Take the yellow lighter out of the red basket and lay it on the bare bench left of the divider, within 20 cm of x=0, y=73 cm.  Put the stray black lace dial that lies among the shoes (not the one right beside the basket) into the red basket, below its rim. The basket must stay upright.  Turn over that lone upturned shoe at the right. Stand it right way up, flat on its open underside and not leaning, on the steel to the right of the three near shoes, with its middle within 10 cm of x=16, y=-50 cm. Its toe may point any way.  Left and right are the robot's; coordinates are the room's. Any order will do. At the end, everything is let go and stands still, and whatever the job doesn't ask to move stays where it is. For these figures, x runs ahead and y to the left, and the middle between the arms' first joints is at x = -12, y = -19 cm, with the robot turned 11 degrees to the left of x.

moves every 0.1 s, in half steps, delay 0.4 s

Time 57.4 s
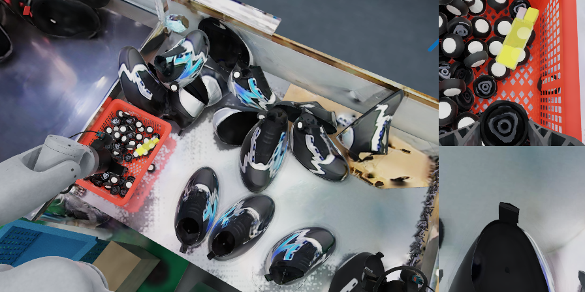C571 R604718244518588543595495469082e576587230 L427722319516594531589500455028e372625246

L505564504498508501490
L503564498497506502490
L501556497
L501544497
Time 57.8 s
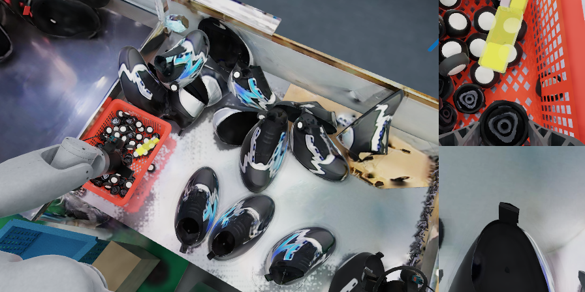C571 R604718244518588543595495469082e576587230 L429734321518594530585500448028e374627257

L498536497
L499524498
L498516497
L501506497500500500514
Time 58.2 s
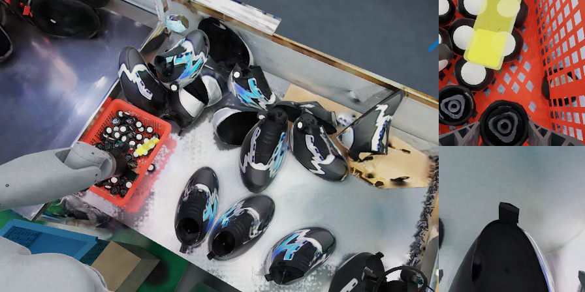C571 R604718244518588543595495469082e576587230 L430745321519594529584500446027e377628266

L501502497500500500512
L502502499500500500510
hold
hold
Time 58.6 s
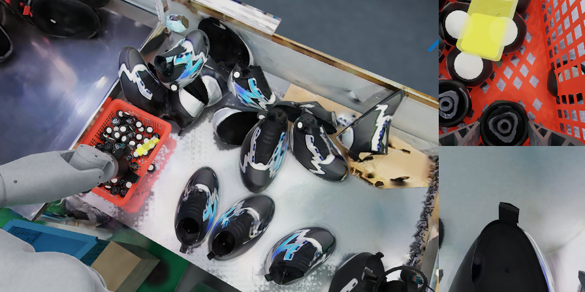C571 R604718244518588543595495469082e576587230 L430748321518594529584500445028e379629269

hold
L501456502
L500412504500502500500
L507404531503514498500
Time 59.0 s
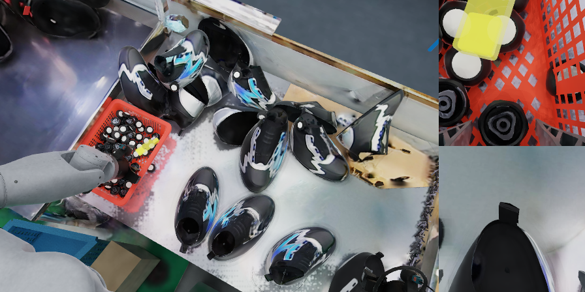C571 R604718244518588543595495469082e576587230 L430748321518594529584500445038e378628267

L513422548503528498500
L514442557503532498500
L511454561503532498500
L507476538502520499500
L501490518
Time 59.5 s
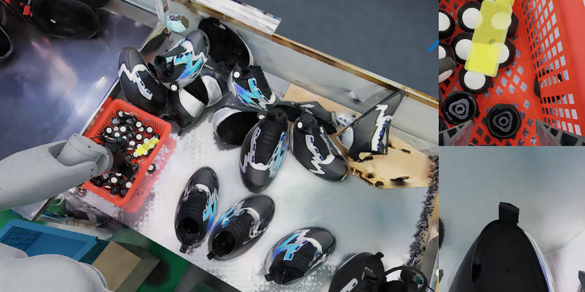C571 R604718244518588543595495469082e576587230 L431733324521594525576500436038e375627261

L499498503
hold
L500498504
hold
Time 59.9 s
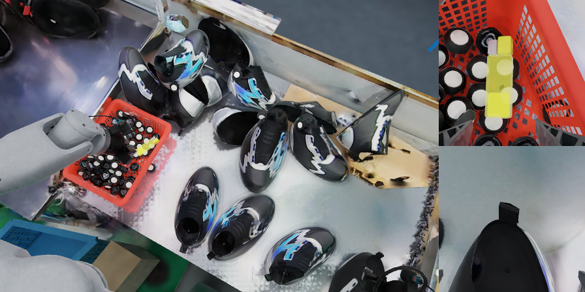C571 R604718244518588543595495469082e576587230 L433728331526594522566499425038e376627263

hold
hold
hold
L506526510
L513554522501504502500
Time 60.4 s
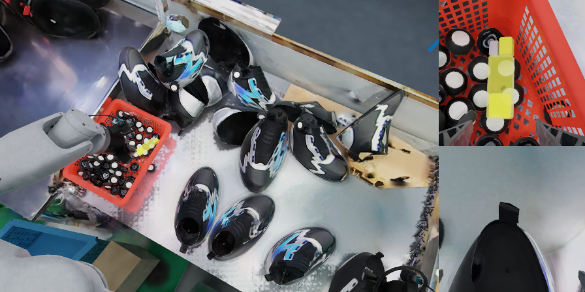C571 R604718244518588543595495469082e576587230 L433728331526594523566500425038e377627265

L508550514
L509546506
L511550510
L510550505
L507542503
L505530501
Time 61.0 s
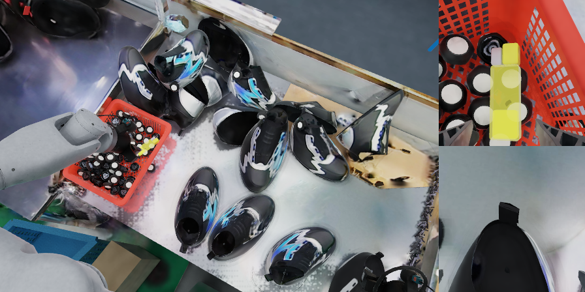C571 R604718244518588543595495469082e576587230 L435736336526594523565501424038e380628272

L502520499
L501510497498500501463
L499506498498500501463
L499504498500500500476
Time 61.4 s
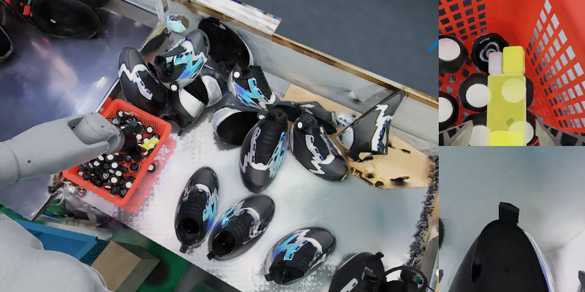C571 R604718244518588543595495469082e576587230 L437744337526594523565501424038e384630277

L498504497500500500476
L498504497500500500476
L489458497500494500490
L481410500500490500490
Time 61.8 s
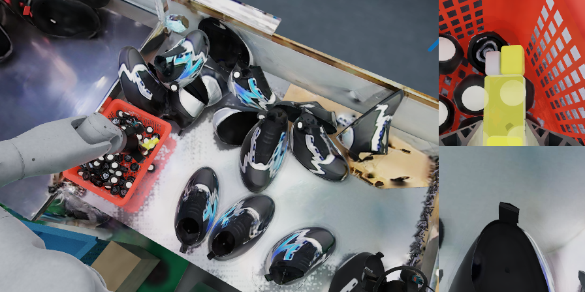C571 R604718244518588543595495469082e576587230 L437745337526594522565500424025e385630278

L478380513505484497490
L476380514507482496490
L485428509505488497490
L498474508503496498490
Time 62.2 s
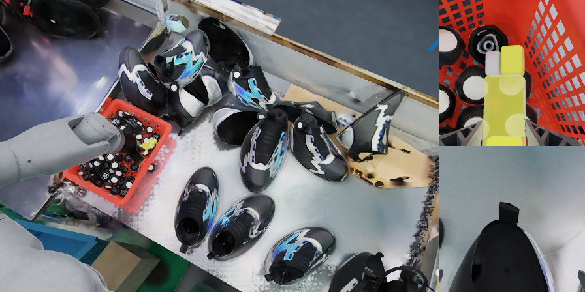C571 R604718244518588543595495469082e576587230 L435737336524595522567500426025e382629274

hold
hold
L467466508503486498490
L437434515506472499490
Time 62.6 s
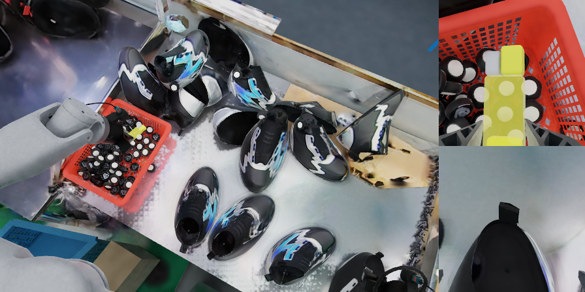C571 R604718244518588543595495469082e576587230 L432722338523594526573501431025e376627263

L423442523508466498490
L429468522508468498490
L437486515504474500490
L437492515504474500490
L430496516506472499490
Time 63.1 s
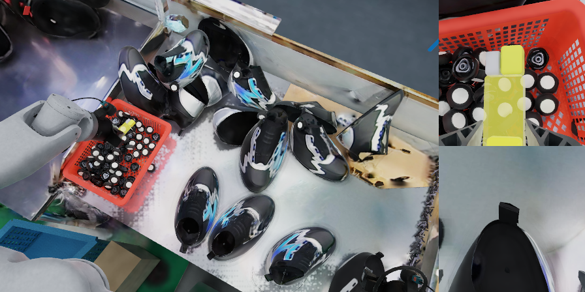C571 R604718244518588543595495469082e576587230 L423714340520593532582502443025e374627257

L434500514506474499490e497486483
L434502514504474500490e498484489
L427500514504472500490
L433500513504474500490
